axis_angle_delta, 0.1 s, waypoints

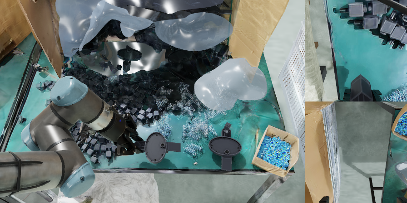R 372 -542 411, 47 -1 -88, 2 100 0, 88. L 361 95 74, -2 -46 -89, 100 -3 0, 32. Camera -1 -4 842, 56 7 -82, 4 -100 -5

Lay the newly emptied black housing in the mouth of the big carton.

left position: 1.0 0.1 0.2; rotation: -0.23 -0.67 0.71 0.3; gripper: 0.0
